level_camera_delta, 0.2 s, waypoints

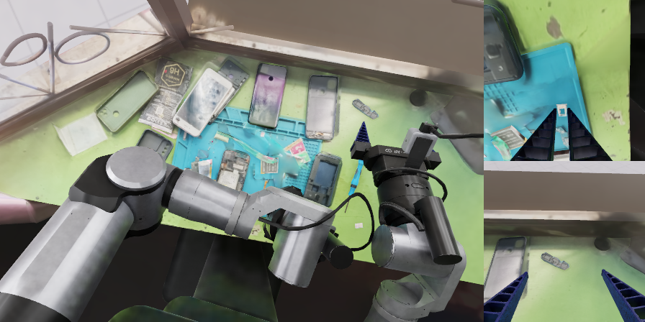R 316 663 65, 13 59 80, 99 -2 -14, 103. L 82 744 -117, 1 100 -1, -42 0 -91, 17. Camera 758, 0 100 -1, 100 0 0

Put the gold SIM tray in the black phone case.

L499503501501500500488
